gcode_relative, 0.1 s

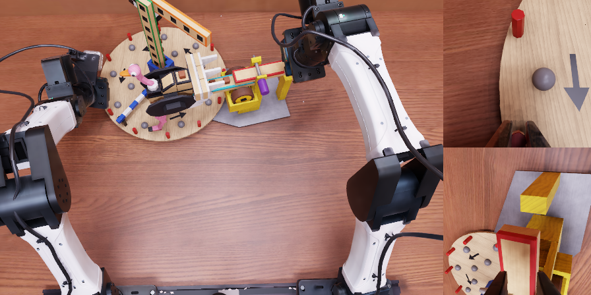R 472 -140 195, 31 17 -94, -92 -19 -34, 18. L 519 310 35, 66 -12 -74, -18 -98 0, 10. Camera 48 24 895, 32 -2 -95, -3 -100 1

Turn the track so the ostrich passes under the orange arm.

T1 G91 G1 X0.0 Y0.0 Z0.0 A0.0 B0.0 C0.0 S17.4
T2 G91 G1 X-2.7 Y-0.7 Z-0.1 A0.0 B0.0 C0.0 S5.6
